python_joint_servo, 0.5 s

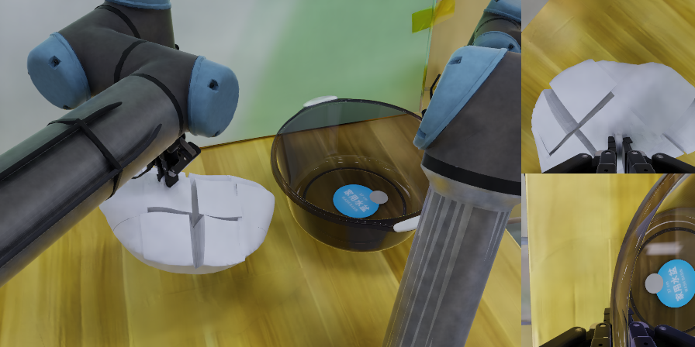R joints 52 -59 78 -101 -80 -38, 625 -560 130, 0 23 -97, 0 97 23, 14. L joints 47 -78 84 -96 -90 6, 511 6 285, 0 0 -100, 76 65 0, 9. Camera -98 16 858, 70 -18 -69, -25 -97 0
right.servo_j([0.912, -1.030, 1.369, -1.771, -1.390, -0.670])
right.gripper.move(0.014)
left.servo_j([0.819, -1.361, 1.460, -1.668, -1.572, 0.109])
left.gripper.move(0.009)

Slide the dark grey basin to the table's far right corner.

right.servo_j([0.878, -0.966, 1.271, -1.727, -1.397, -0.704])
right.gripper.move(0.000)
left.servo_j([0.819, -1.345, 1.543, -1.764, -1.572, 0.109])
left.gripper.move(0.000)
